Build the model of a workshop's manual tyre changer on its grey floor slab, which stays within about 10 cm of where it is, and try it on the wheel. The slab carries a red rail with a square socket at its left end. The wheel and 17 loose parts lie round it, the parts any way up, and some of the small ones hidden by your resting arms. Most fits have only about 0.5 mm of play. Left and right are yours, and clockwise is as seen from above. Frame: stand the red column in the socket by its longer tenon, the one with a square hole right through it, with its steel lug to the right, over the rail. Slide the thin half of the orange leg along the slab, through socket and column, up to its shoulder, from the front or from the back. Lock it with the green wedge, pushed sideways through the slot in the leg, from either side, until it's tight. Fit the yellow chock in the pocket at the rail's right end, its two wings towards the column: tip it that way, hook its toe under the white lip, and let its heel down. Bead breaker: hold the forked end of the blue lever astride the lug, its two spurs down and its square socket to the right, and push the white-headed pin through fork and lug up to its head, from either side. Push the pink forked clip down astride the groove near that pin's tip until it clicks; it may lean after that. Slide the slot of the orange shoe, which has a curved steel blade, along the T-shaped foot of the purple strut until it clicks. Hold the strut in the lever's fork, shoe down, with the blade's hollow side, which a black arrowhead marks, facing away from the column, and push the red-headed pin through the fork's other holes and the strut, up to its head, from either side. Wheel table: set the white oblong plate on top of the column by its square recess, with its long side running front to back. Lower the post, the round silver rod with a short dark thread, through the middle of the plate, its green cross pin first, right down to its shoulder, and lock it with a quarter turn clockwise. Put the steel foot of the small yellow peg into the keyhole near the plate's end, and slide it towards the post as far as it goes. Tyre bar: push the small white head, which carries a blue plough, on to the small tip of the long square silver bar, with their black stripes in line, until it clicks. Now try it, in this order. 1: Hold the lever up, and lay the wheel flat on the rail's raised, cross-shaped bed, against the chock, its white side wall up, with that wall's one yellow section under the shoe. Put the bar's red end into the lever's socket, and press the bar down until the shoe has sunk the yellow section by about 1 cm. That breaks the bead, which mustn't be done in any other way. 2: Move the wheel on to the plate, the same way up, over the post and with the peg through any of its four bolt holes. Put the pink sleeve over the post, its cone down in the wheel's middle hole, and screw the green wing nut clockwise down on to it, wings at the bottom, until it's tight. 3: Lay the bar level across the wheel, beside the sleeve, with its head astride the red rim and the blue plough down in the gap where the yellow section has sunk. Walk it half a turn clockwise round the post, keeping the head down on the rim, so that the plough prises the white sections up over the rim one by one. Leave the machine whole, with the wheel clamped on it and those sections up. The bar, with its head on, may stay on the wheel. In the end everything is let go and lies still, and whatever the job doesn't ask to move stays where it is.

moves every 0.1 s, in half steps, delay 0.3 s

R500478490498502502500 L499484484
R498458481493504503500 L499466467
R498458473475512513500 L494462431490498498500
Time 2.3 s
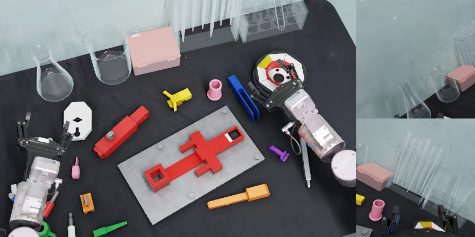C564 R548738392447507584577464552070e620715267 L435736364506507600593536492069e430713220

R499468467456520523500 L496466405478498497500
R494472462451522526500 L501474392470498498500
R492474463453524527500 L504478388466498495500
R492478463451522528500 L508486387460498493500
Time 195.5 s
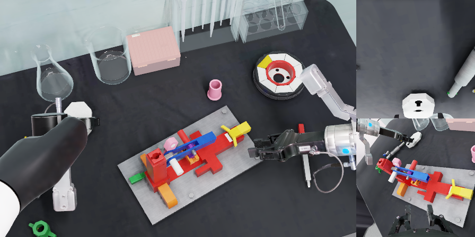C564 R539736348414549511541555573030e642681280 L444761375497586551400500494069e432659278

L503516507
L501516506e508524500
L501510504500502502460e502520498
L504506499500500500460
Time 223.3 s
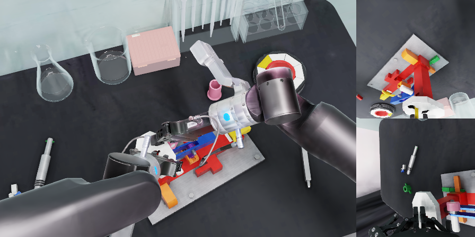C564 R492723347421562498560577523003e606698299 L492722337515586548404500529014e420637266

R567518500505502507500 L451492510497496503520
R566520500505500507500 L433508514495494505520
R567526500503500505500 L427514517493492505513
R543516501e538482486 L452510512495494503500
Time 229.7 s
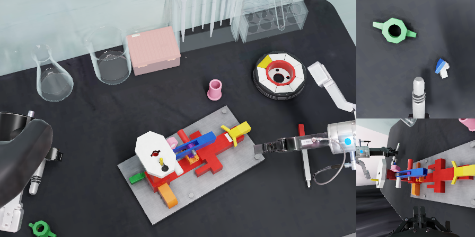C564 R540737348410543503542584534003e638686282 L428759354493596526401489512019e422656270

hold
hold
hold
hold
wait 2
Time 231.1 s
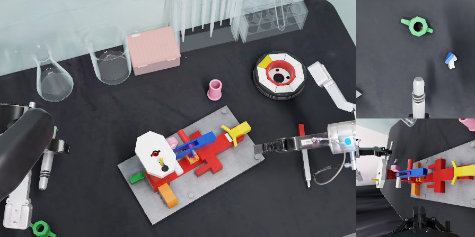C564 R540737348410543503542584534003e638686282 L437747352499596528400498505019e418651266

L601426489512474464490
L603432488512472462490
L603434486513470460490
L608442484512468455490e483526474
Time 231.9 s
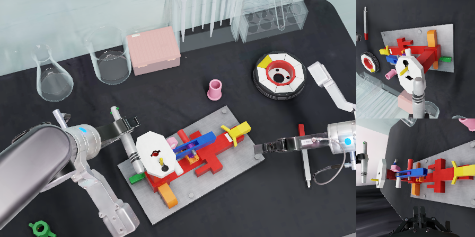C564 R540737348410543503542584534003e639685281 L481715348535577554427558465019e409650253

R461416479514502493500 L541496488507480469490
R452408475514502493500 L515502495503488484490
R451412473514502493500 L505506495
R441416471514502493500
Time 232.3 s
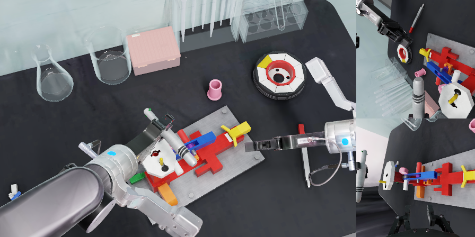C564 R534726345412547509546580539031e642680280 L496710346542559569457580458019e408656252

R437422472512502490500
R420442472510500490500
R407458476512500490500
R418488482507498495500
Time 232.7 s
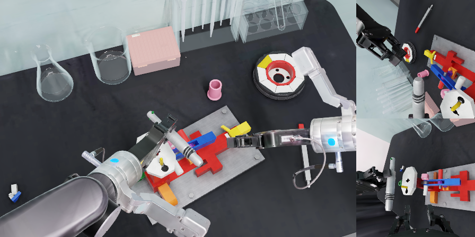C564 R524710340416552516553573544031e641678283 L497710346542559569458580457019e408658252

R436508492
R469516503
R490504500e487516503
R500500502e494510499
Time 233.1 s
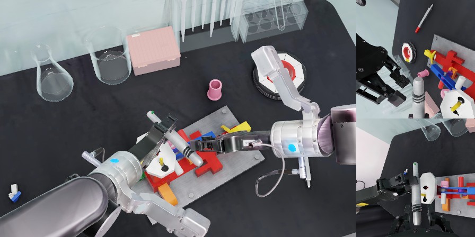C564 R508707338418555519556568547031e633682290 L497710346542559569458580457019e408658252

hold
hold
hold
R491508502
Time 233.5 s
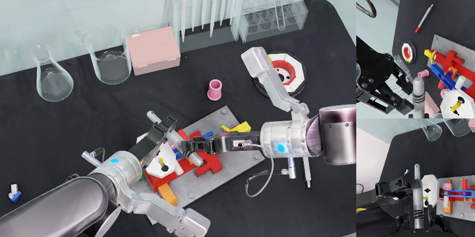C564 R507707338418555518556568547031e631685292 L497710346542559569458580457019e408658252

R483512504
R487510501
R489506504
R489508506
R487508505
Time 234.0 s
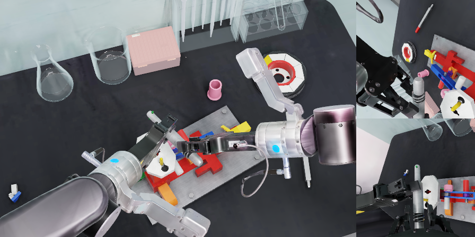C564 R505709338418555518556568548031e629686292 L497710346542559569458580457019e408658252

R487508505
R487506505
R487506503
R491504504
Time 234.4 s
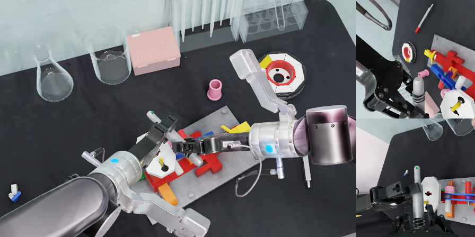C564 R502710339418555518556568547031e627688293 L497710346542559569458580457019e408658252

R498502502500498500469
R500500502500500500469
R500498502500500500482
R500498502500500500482
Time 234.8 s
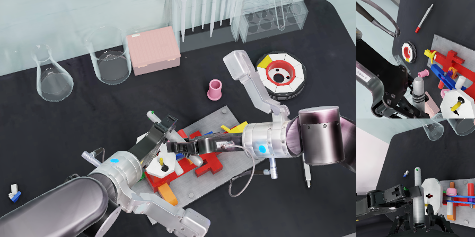C564 R501712339418555518556568548020e625689294 L497710346542559569458580457019e408658252

R500498502500500500482
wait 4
L500500498500500500514
L500500498500500500509
L500500498500500500507
L500500500
hold
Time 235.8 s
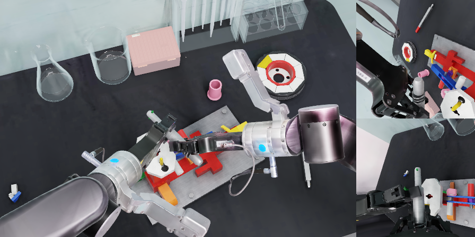C564 R501711340418555517556568548020e625688294 L497710346542559569458580457024e408658252

hold
L495496495
L492490488
L488484481
L487478477
L485476476
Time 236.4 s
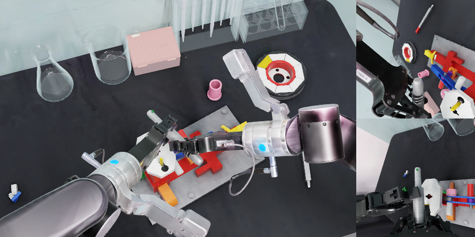C564 R501711340418555518556568548020e625688294 L496710345542559569458580457028e407657250

L484476478
L490484488
L497492497
hold
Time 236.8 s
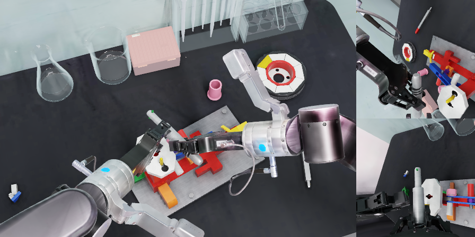C564 R501711340418555518556568548020e625688294 L493706340542559569458580457028e405656246

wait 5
R502490500509496496490 L479490491498502500500
R504480501516490491490 L458480485
R502478500533478481490 L424472492495502497500
R500484502545470473490 L405474496489508494500
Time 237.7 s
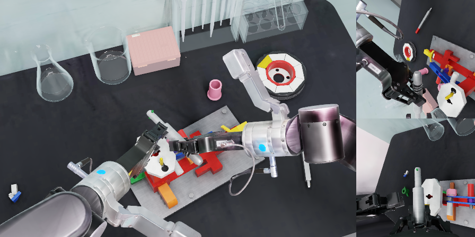C564 R501711340419555518556567549020e625688295 L492705339542559569458580457028e404655242

R494484499547466471490 L383472511489506494500
R496486501547464471490 L381474513489504494500
R496486501545462471490 L384476514489506494500
R496488501543462470490 L386478514489508494500
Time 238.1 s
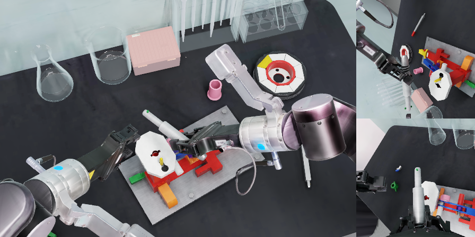C564 R501708340425563519554543572020e622684299 L478700336549562561458578455028e401654231

R495488503544462469490e483426533 L384478516487508493500
R495488503542462468490e487408534 L386478516485508493500
R500488508544460469490 L411482515485508493500
R499490506542458468490 L432488514487508493500e508504547
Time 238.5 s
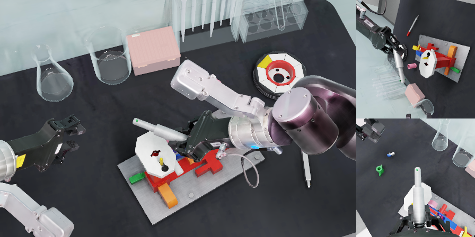C564 R500706339434572521532501595020e617675305 L453695337558565549458576450028e401652228

R499490504538458467490 L465498509493504496500e506508530
R499488506538456467490e471390510 L490502508
R498490510536456467490e467392503 L502504502
R501490513536456465490
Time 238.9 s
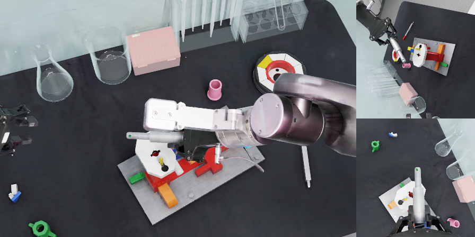C564 R499704339444579525497469595020e613657310 L439692338563566541459573446028e402652233

R500490510534454466490
R498490508531452468490
R498490510529450469490
R498490510527450469490
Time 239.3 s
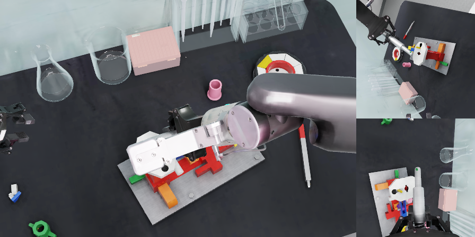C564 R498703340454584527462453580020e607640311 L439692339563566540459573446028e402652234

R498492510525450471490
R496492509522448472490
R498492510520446474490
R496492509520444476490
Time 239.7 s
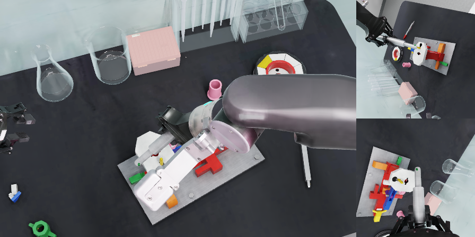C564 R497701340463589528422454543020e599628309 L439693339563566540459573446028e402652234

R496494509517444477490e481496502
R496496509513442478490e483504504
R492496507510440484490
R492496507509440488490
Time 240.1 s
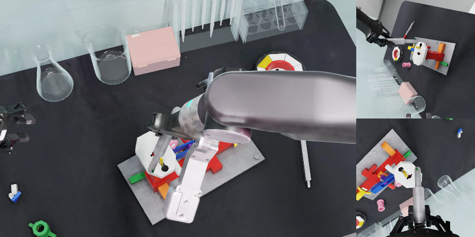C564 R497700340469591526405468499020e594624308 L439693339563566540459573445028e402652234

R492498507508440491490
R492500507506440493490
R493502505505440497490
R491502504503438503490
